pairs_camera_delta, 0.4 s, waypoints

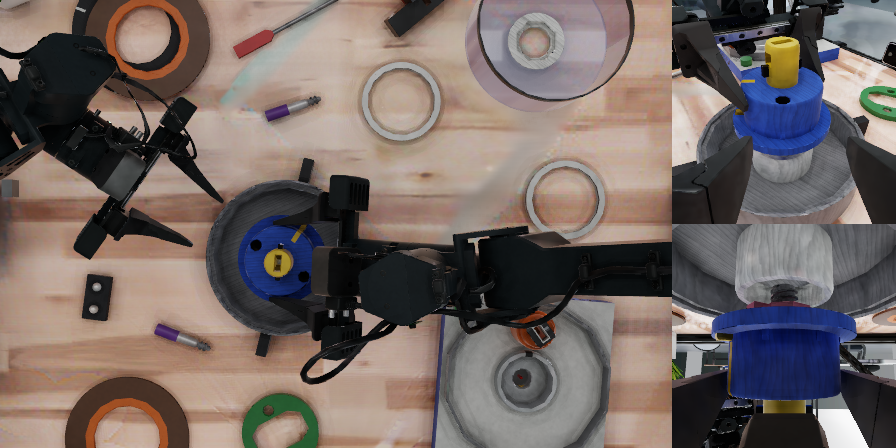R -55 39 757, -89 -5 45, -5 100 1, 74. L -141 -8 740, 78 55 31, -58 82 0, 50. Camera 856, 0 0 -100

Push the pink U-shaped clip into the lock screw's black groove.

R: position x=+0 y=+0 z=+7 rotation rx=+0.1 ry=+0.1 rz=-0.2 grip=-42 | L: rotation rx=+0.1 ry=+0.1 rz=+0.0 grip=+1
